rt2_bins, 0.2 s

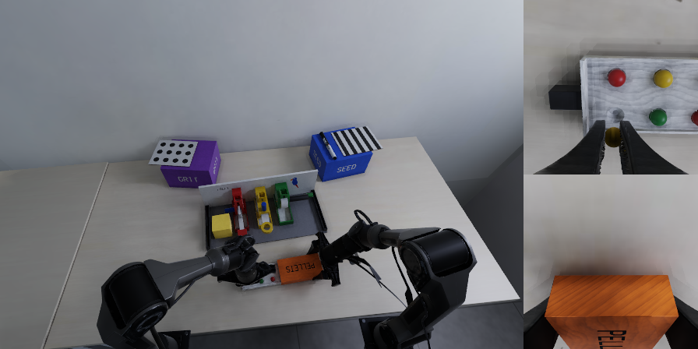R 209 -140 17, -4 50 -86, -100 -10 -1, 72. L 169 69 47, 0 0 -100, 10 -100 0, 12. Camera -77 17 874, 62 -1 -79, -6 -100 -3

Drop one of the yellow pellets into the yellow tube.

0 128 128 128 127 129 127 145 133 126 134 123 125 123 235
